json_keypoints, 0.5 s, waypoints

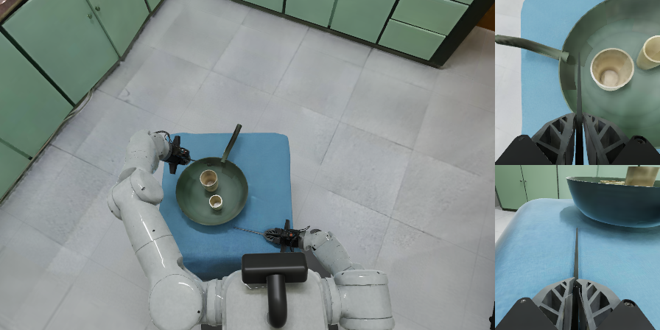R 261 -21 6, 23 90 -38, 97 -24 2, 5. L 539 298 211, 16 -37 -91, -97 13 -22, 5. Camera 9 39 1412, 38 1 -92, -2 -100 -2
{"right": {"points": [233.4, -128.5, 51.3, 248.6, -17.7, 5.9, 272.7, -23.7, 6.4]}, "left": {"points": [519.5, 343.3, 320.6, 526.9, 300.0, 208.2, 551.2, 296.8, 213.8]}}

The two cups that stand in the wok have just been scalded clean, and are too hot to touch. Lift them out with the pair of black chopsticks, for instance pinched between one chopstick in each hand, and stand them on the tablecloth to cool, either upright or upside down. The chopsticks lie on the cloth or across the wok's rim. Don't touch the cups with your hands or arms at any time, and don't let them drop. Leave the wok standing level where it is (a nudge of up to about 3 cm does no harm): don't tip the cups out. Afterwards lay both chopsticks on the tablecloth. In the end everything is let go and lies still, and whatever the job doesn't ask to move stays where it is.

{"right": {"points": [250.1, -110.6, 185.7, 261.2, -5.6, 127.7, 280.9, -9.4, 128.0]}, "left": {"points": [519.1, 344.0, 320.1, 528.9, 300.4, 208.3, 548.2, 297.9, 212.7]}}
